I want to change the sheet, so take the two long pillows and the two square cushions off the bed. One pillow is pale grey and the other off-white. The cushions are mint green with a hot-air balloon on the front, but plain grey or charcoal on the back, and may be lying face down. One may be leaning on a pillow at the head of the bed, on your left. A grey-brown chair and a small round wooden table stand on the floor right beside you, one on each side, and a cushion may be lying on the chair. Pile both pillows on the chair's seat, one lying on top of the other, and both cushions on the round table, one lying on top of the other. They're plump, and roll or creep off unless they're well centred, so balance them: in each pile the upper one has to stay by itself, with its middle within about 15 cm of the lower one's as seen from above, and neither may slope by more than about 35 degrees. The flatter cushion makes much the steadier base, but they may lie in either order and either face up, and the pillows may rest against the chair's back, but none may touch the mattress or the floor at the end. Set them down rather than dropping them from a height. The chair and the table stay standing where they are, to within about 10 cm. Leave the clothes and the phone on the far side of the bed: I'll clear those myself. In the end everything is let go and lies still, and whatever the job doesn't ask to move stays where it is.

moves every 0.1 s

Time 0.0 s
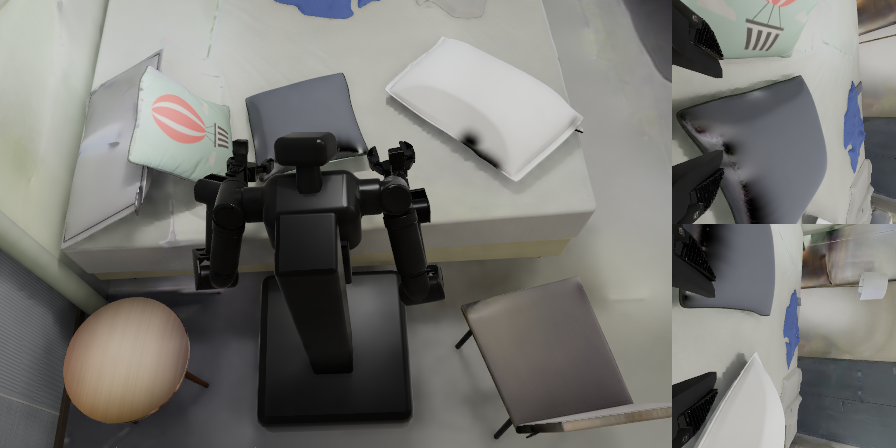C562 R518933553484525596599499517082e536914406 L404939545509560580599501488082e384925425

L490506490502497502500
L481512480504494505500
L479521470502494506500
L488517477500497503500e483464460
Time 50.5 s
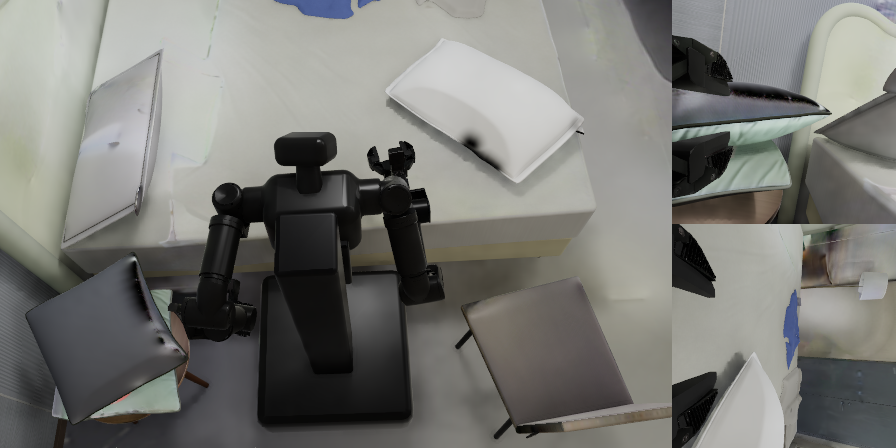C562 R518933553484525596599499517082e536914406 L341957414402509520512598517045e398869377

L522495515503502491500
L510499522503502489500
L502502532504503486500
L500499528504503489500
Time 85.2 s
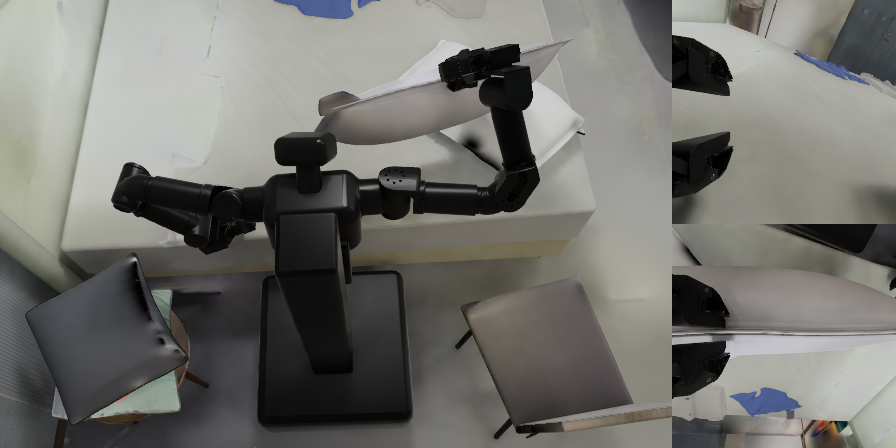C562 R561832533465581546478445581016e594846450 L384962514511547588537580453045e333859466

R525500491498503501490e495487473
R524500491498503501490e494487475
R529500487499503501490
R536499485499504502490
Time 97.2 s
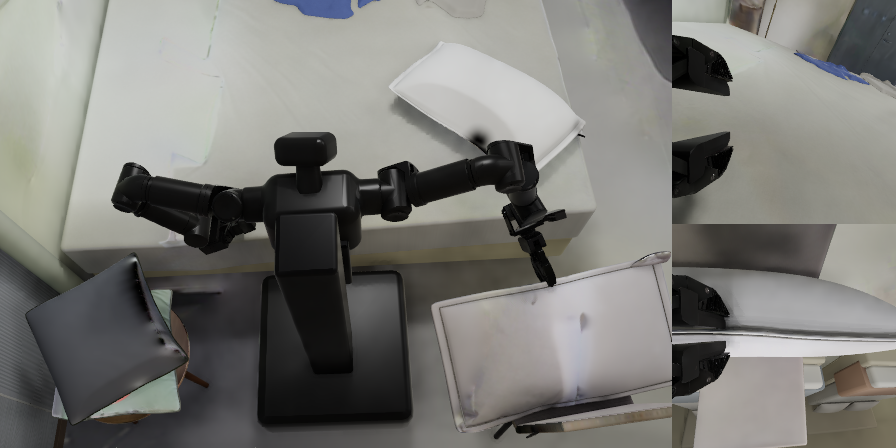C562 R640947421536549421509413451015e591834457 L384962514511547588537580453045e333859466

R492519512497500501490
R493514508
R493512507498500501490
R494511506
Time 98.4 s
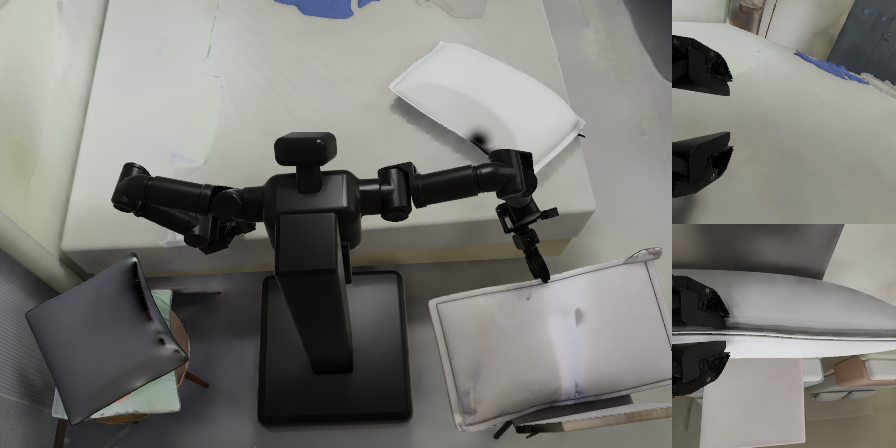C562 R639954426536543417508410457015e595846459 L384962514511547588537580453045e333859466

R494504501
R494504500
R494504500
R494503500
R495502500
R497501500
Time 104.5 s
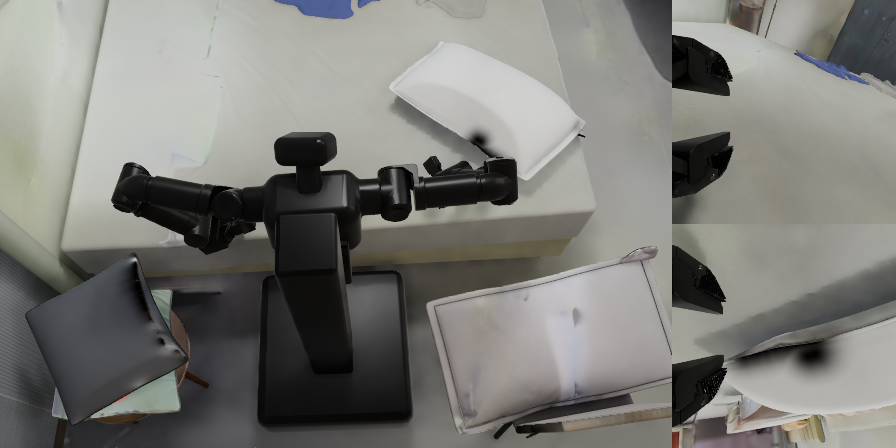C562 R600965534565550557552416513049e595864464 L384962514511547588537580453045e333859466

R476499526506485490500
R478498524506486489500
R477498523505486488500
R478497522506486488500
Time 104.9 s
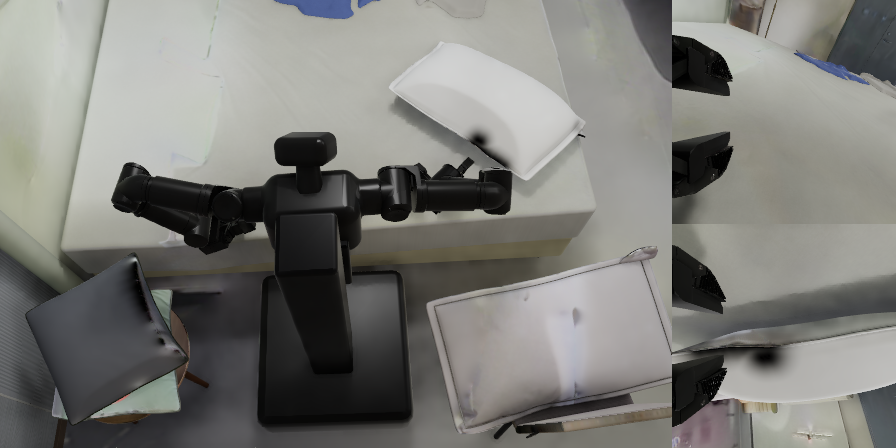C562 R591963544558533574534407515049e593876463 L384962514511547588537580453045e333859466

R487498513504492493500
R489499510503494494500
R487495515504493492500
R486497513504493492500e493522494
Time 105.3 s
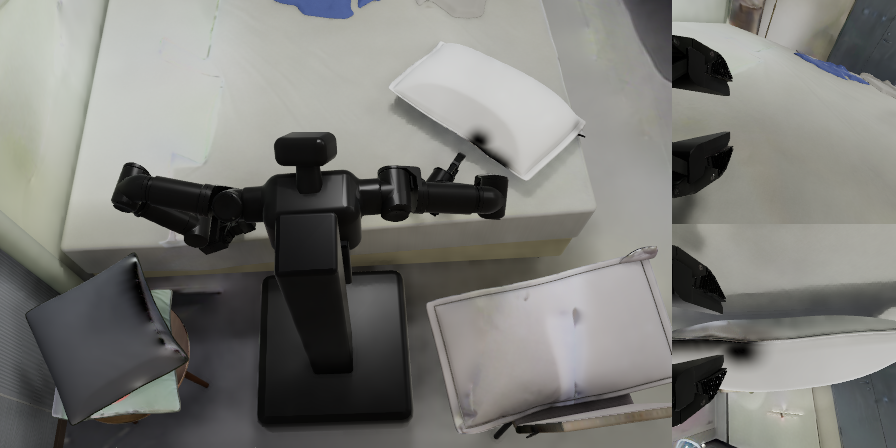C562 R585962550552522582522403513049e591883463 L384962514511547588537580453045e333859466

R493498508502496495500e495514492
R496501503501498497500
R494497506503497495500
R493499506502497496500
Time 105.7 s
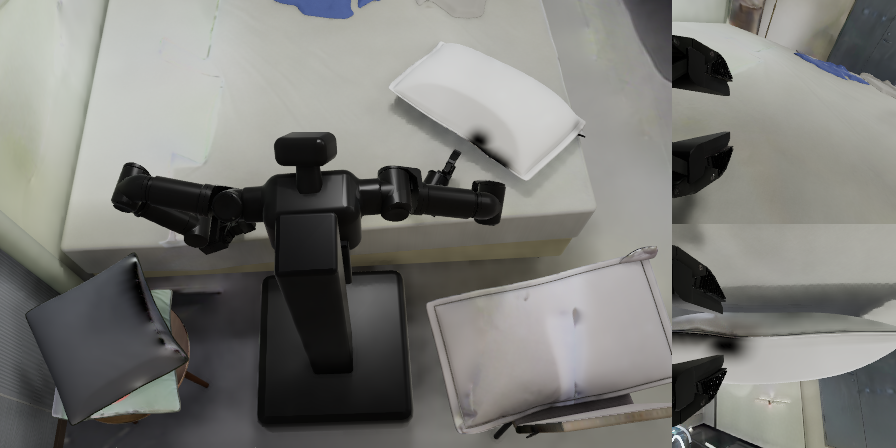C562 R582961552549517585515402511049e589888461 L384962514511547588537580453045e333859466

R494499506502497496500
R495497506502497496500
R495499505502498497500
R495498505502498497500
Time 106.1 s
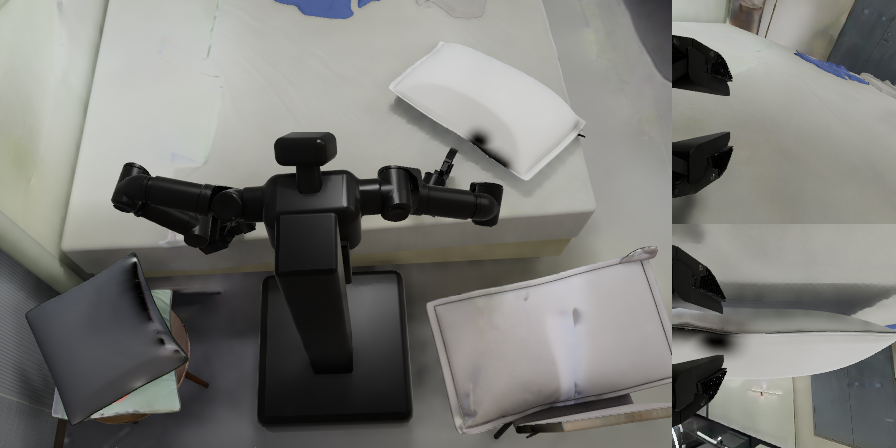C562 R580961555547512588510401508049e588891461 L384962514511547588537580453045e333859466

R496499504501498497500e497508495
R499499503e498505495
hold
hold
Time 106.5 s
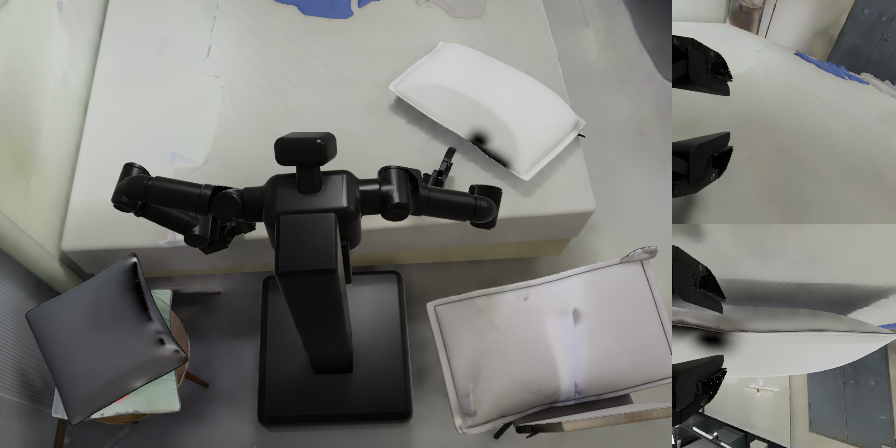C562 R579960556545510588508401508049e587893460 L384962514511547588537580453045e333859466

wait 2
R505503513
R510507527
R508503523
R509503524
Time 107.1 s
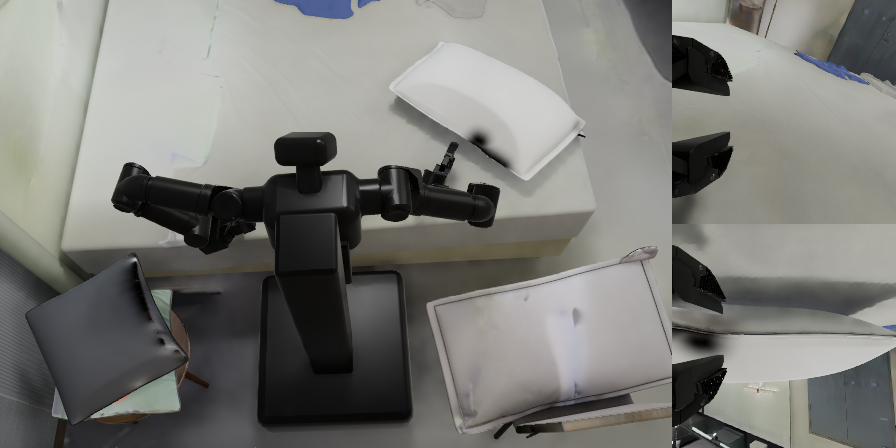C562 R582963563546511588507401508049e586895463 L384962514511547588537580453045e333859466

R510506530
R508502523
R509502522501500500496
R509505525
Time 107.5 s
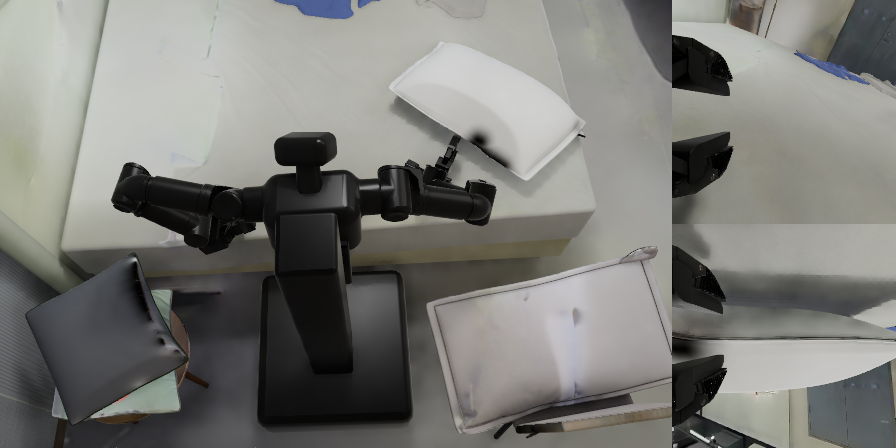C562 R586965573545511588508401508048e584897466 L384962514511547588537580453045e333859466

R509501522
R507500518
R506502516
R506501515
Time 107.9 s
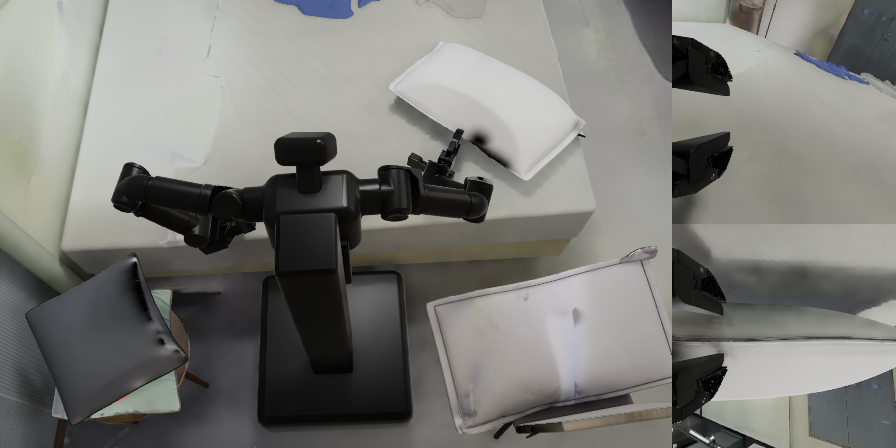C562 R589966580545511588508401508046e582899469 L384962514511547588537580453045e333859466

R503500510
R502499508
R502500508
R503500509
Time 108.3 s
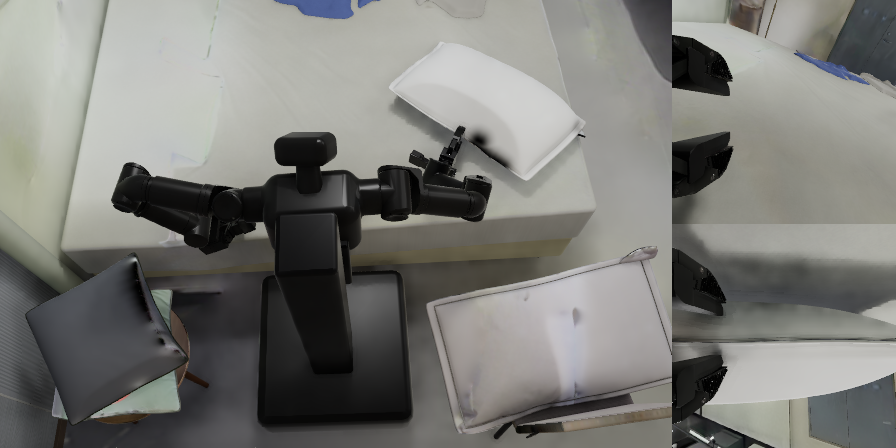C562 R591966583545511588508401508046e581900471 L384962514511547588537580453045e333859466

R502500508
R502499506
R503499506501500500484
R504499507501500500484
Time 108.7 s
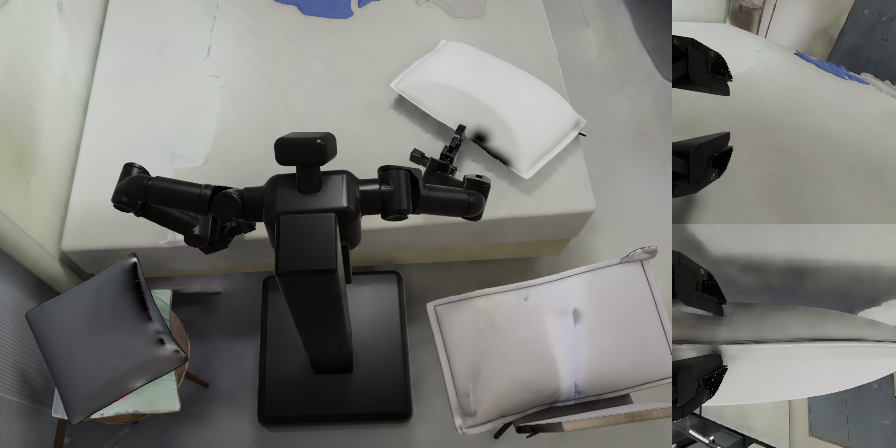C562 R592966585545510589508401507040e580900472 L384962514511547588537580453045e333859466

R503499505500500500460
R501500502500500500463
R500502500499500500474
R501501500499500500480
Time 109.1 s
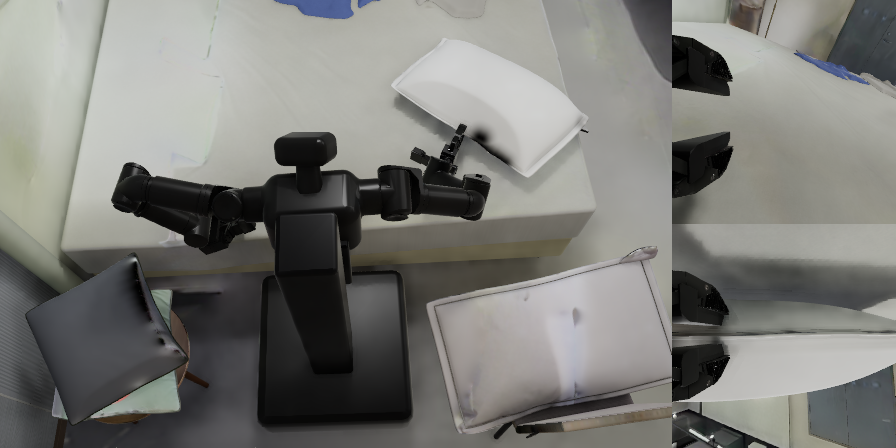C562 R592966586545510589507401507021e581900472 L384962514511547588537580453045e333859466

R500501500500500500480
R500501500500500500480
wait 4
R500488499498500502490
R500476498497500503490
R498461497493500506490
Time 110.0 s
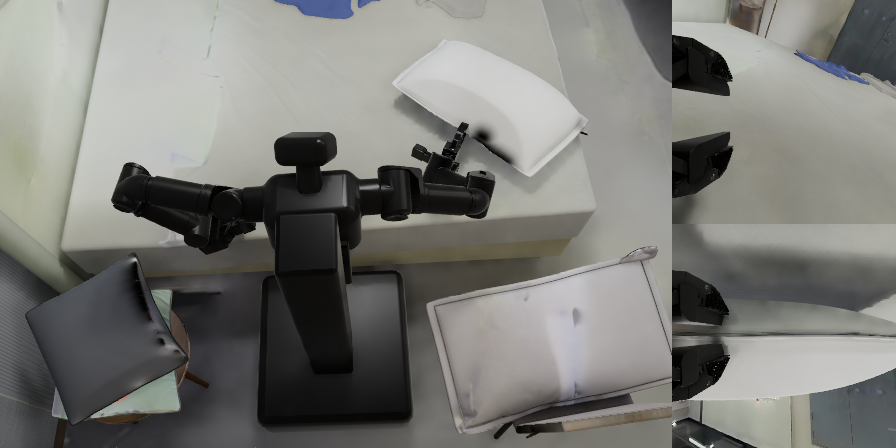C562 R593961584546517587512402513021e584893471 L384962514511547588537580453045e333859466

R495451498490499510490
R494442499489498512490
R492440500489498512490
R491439501488498512490
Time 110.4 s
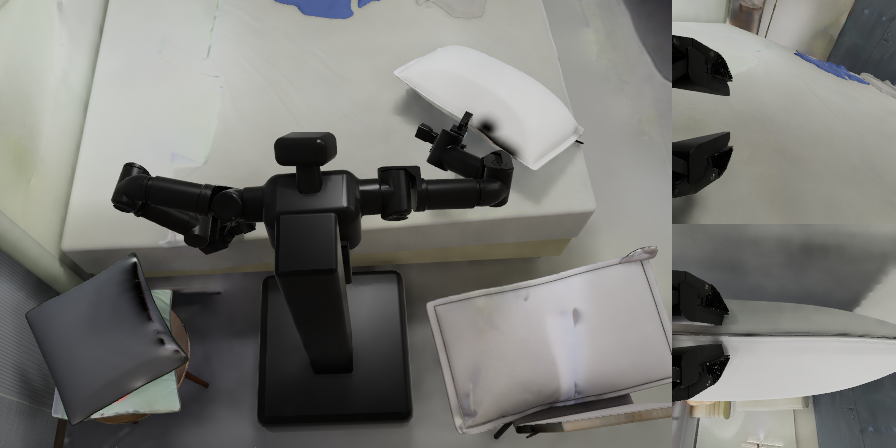C562 R593944581541543581529410533021e593870468 L384962514511547588537580453045e333859466

R492437501489499512490
R494438501489499512490
R495439501489499511490
R496440501489499511490
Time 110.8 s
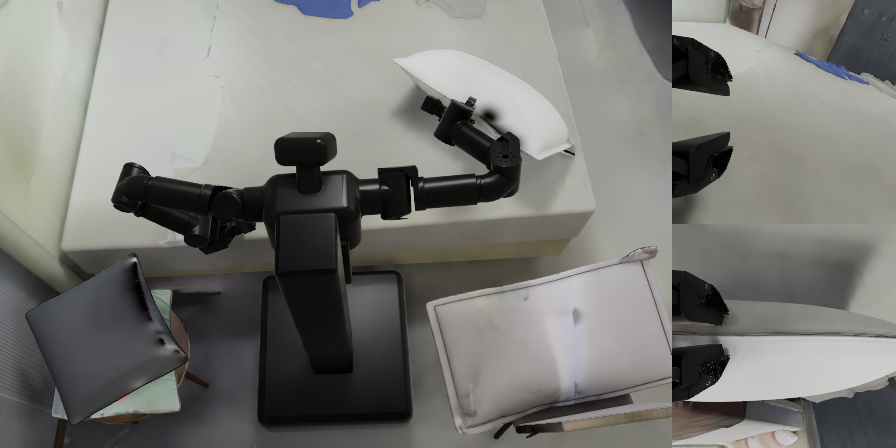C562 R591924578530567568545427552021e595851464 L384962514511547588537580453045e333859466

R497441501490499512490e496467492
R499445501490500512490e496475497
R501450502489500511490
R501455502489500511490
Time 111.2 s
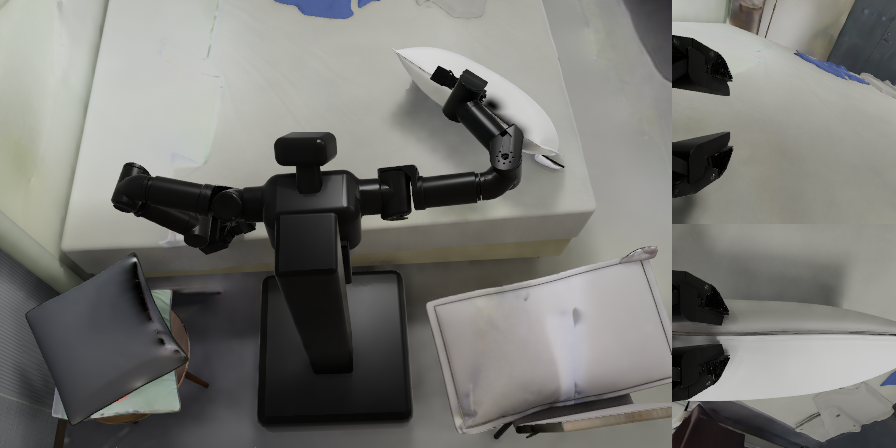C562 R589907575515584553556449565021e593842464 L384962514511547588537580453045e333859466

R501458501489500511490
R500458500488500511490
R501456501488500511490
R502449501493500507490
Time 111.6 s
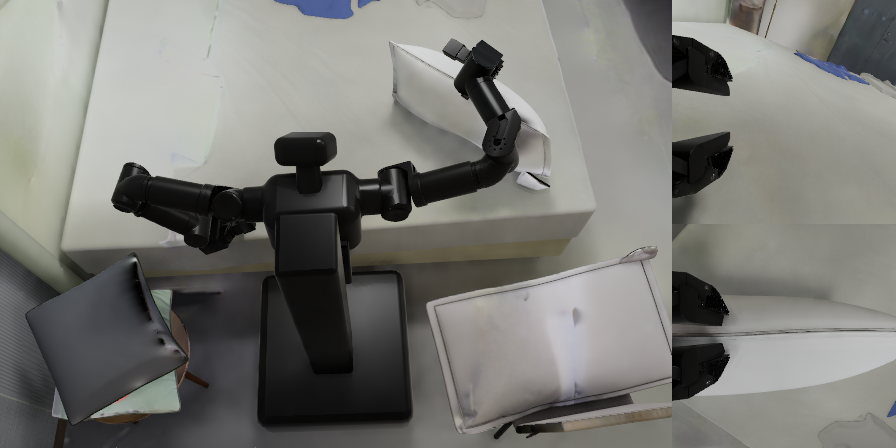C562 R587893571498594534564475573020e589831469 L384962514511547588537580453045e333859466

R503442500497501503490
R503458504
R504478508504500498490
R502494505
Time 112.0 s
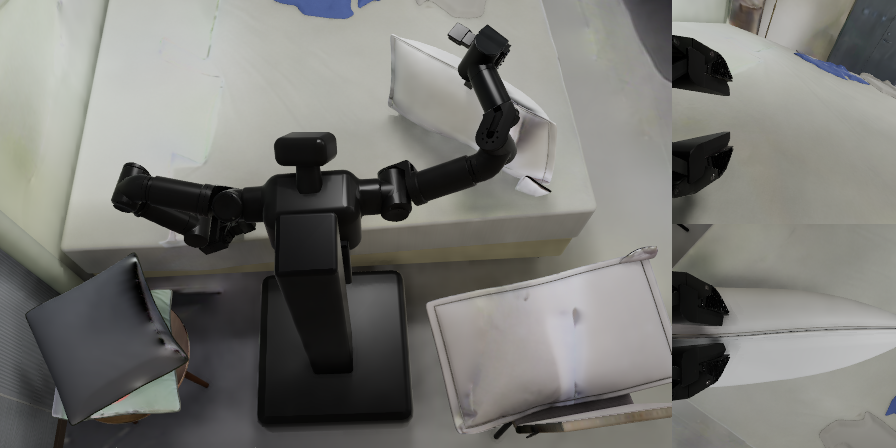C562 R588882571497595532565478573020e586824470 L384962514511547588537580453045e333859466

R501494504
R501493504
R501492504
R501494504
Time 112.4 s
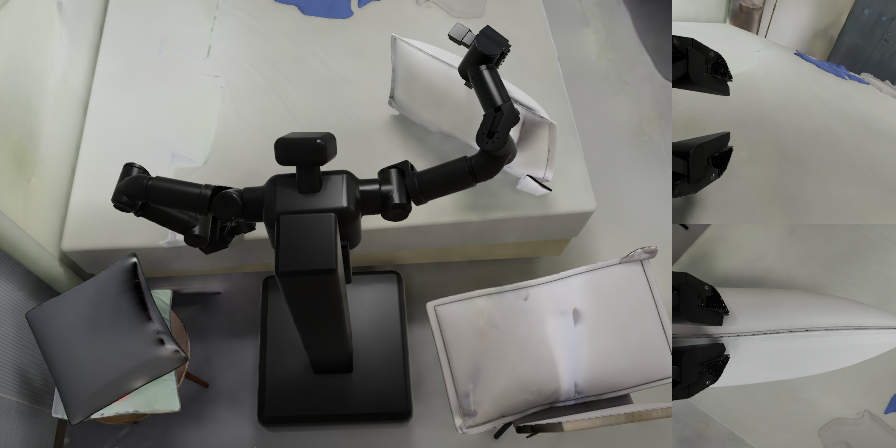C562 R588881571497595532565477573020e586824470 L384962514511547588537580453045e333859466

R500496502
R500497501
hold
hold
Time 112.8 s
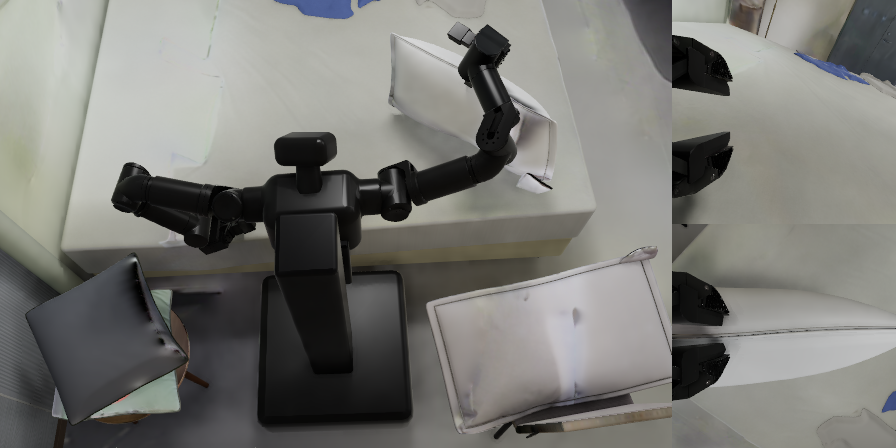C562 R588880572497594533564476573020e586824469 L384962514511547588537580453045e333859466

hold
R501487499
R501475497
R505462488
R508457479
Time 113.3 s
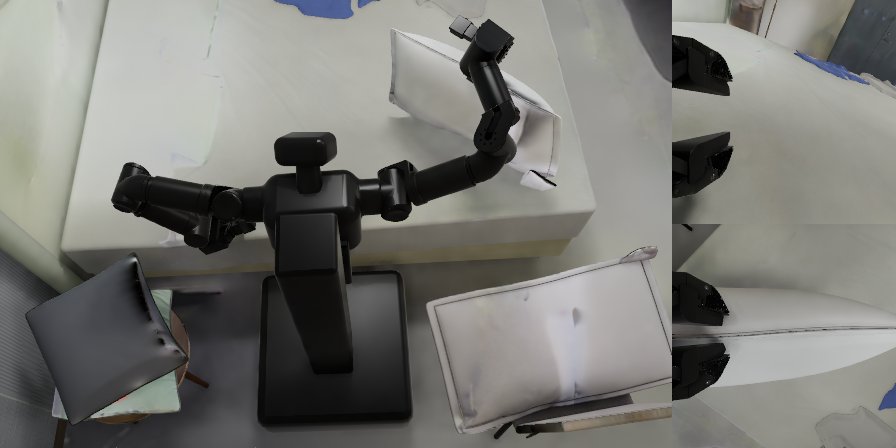C562 R589870568497594533564476573020e585821466 L384962514511547588537580453045e333859466

R513460465500499500490
R515465457
R513476459
R511483464501499501490e504506469
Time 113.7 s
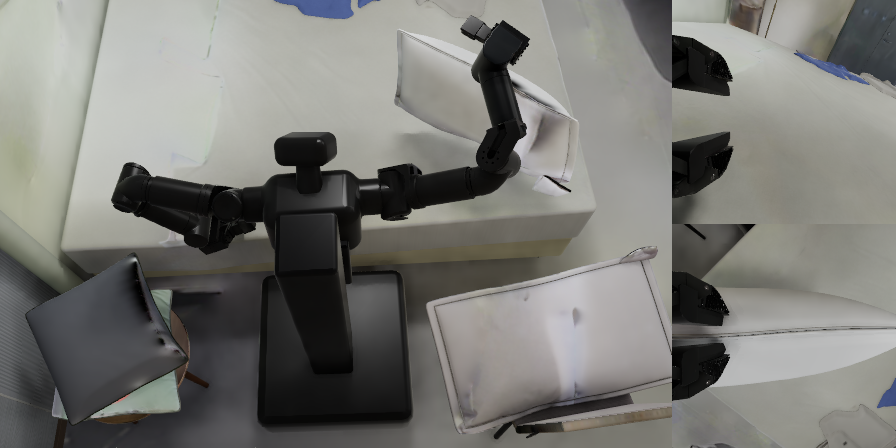C562 R594857553497594533563476574020e585820454 L384962514511547588537580453045e333859466

R511488466e502506471
R507492477
R507493476
R509493470500499500490
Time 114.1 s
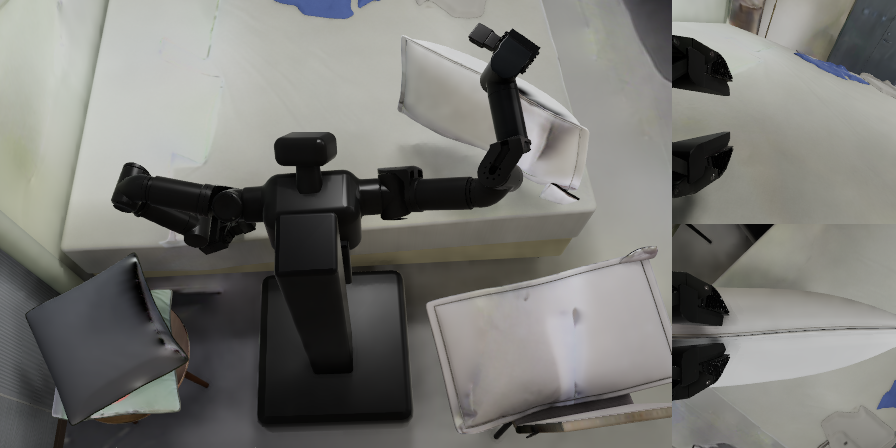C562 R597853542496594534562476575020e585821444 L384962514511547588537580453045e333859466

R511492465
R508495476e491494477
R507496476e489491477
R510495470499499500490
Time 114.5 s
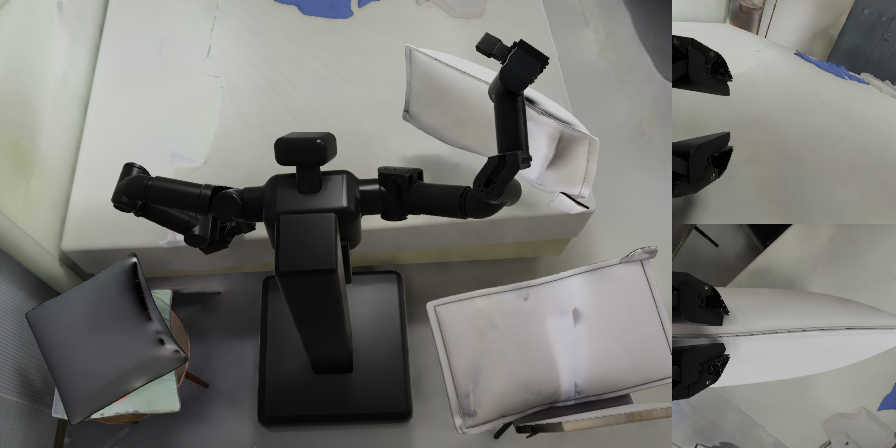C562 R600849530496594534561475575020e582820434 L384962514511547588537580453045e333859466

R511494464
R507496475
R507497476e487495480
R508497470500499501490e484493477
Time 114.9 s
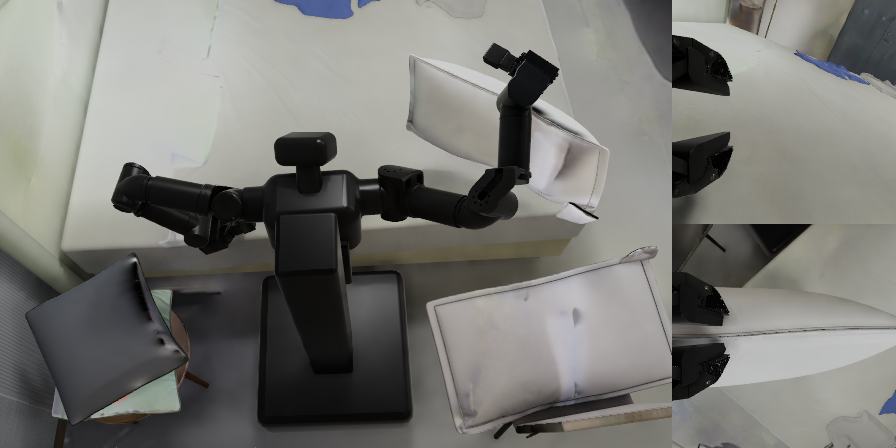C562 R603847519496594534560475576020e578820425 L384962514511547588537580453045e333859466

R512494464
R509496475
R506496476500500501490
R507495470e484495482
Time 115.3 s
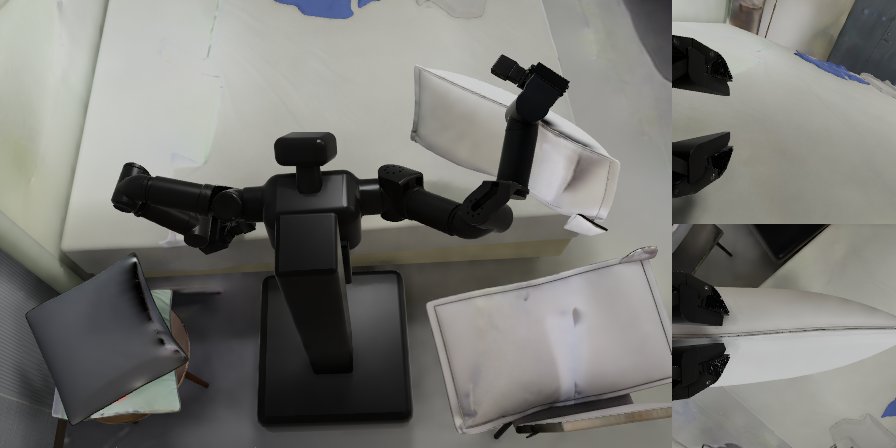C562 R606845507495594534559475577020e574820418 L384962514511547588537580453045e333859466

R510493464500500500490e480493480
R509496475
R507497476
R507495471
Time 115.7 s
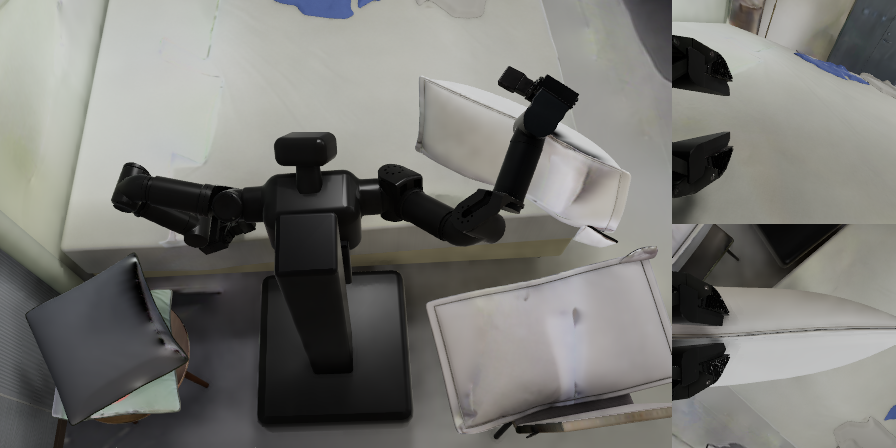C562 R609842496496594534559475577020e568819412 L384962514511547588537580453045e333859466

R509492465501500501490e482494486
R507495476e481488491
R508496475
R508496471
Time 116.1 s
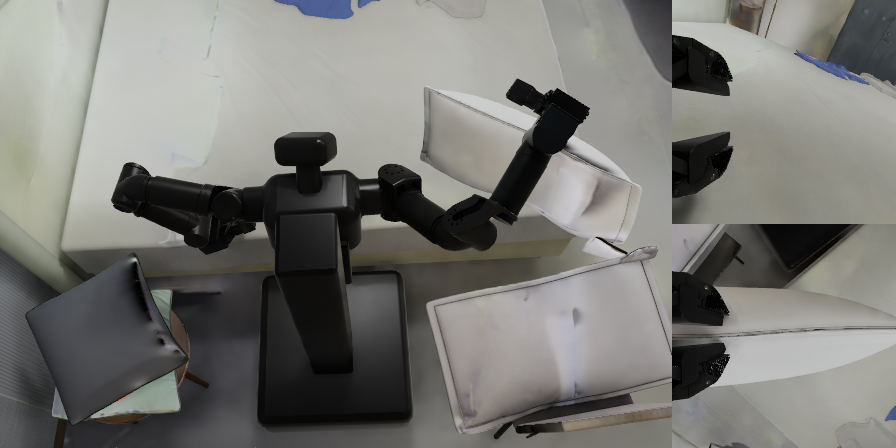C562 R612839484496594534558474577020e562818407 L384962514511547588537580453045e333859466

R508492465e486496492
R507494476501502501490e484490496
R507495476500503501490
R508494472500503501490
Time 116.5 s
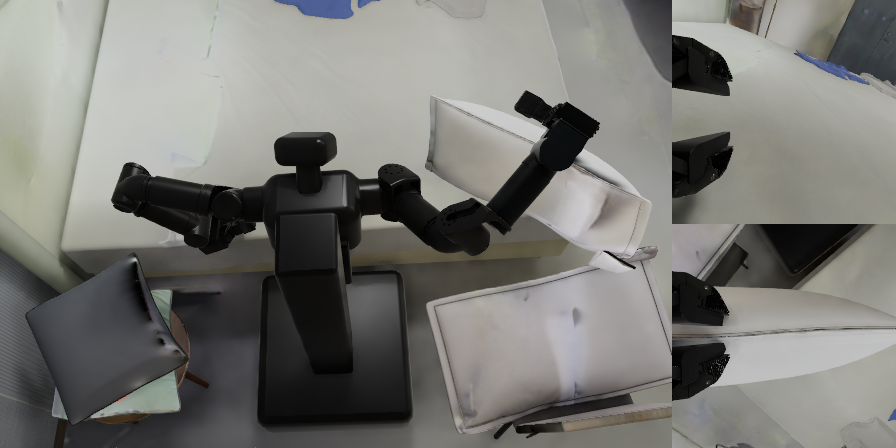C562 R614837473496594535560474576020e558816405 L384962514511547588537580453045e333859466

R508490466501503501490e488494496
R507493476e487489500
R508494475499505501490
R509493471499506501490
